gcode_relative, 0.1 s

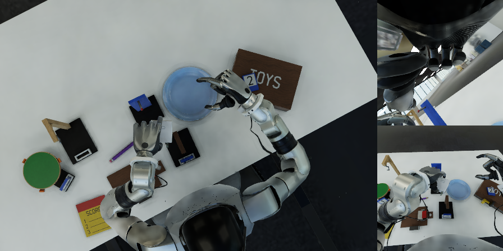R 310 -127 247, 21 94 -26, -88 6 -48, 67, tips -12 -52 139, -14 -134 135, 5 -76 88, 19 -80 86, 30 -85 75. L 269 33 188, 6 -22 -97, 90 -41 14, 60, tips -8 61 138, -9 136 134, 7 79 84, 22 81 85, 36 82 77. Camera 183 -22 1339, 6 -3 -100, -40 -92 0

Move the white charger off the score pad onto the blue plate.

T1 G91 G1 X0.0 Y0.0 Z0.0 A0.0 B0.0 C0.0 S69.9
T2 G91 G1 X0.8 Y-17.6 Z0.0 A-0.2 B-0.2 C-1.2 S16.5
